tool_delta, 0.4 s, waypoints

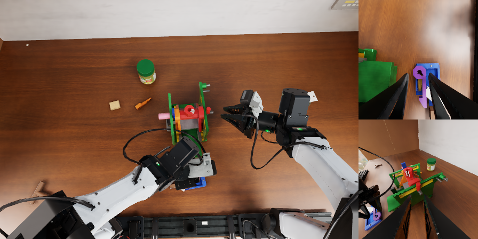R 139 620 260, -87 33 36, 41 9 91, 23. L 50 743 102, 50 86 8, 17 -1 -99, 37. Camera 785, -1 93 36, 100 1 0

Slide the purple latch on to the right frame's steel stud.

R500500500500500500501 L497502518499499499501
